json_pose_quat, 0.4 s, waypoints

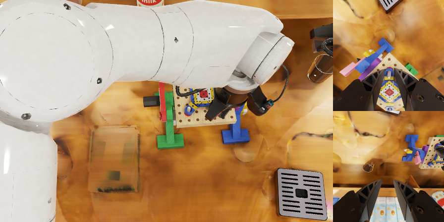R 464 -300 277, 29 3 -96, -5 100 2, 30. L 387 -102 151, 7 -1 -100, -73 68 -6, 31. Camera 94 39 784, 42 -1 -91, -4 -100 0
{"right": {"position": [0.464, -0.300, 0.277], "rotation": [0.149, -0.022, 0.988, 0.013], "gripper": 0.030}, "left": {"position": [0.387, -0.102, 0.151], "rotation": [0.030, -0.398, 0.916, -0.020], "gripper": 0.031}}

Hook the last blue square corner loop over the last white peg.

{"right": {"rotation": [0.149, -0.022, 0.989, 0.013], "gripper": 0.031}, "left": {"position": [0.392, -0.096, 0.182], "rotation": [0.033, -0.400, 0.915, -0.020], "gripper": 0.071}}
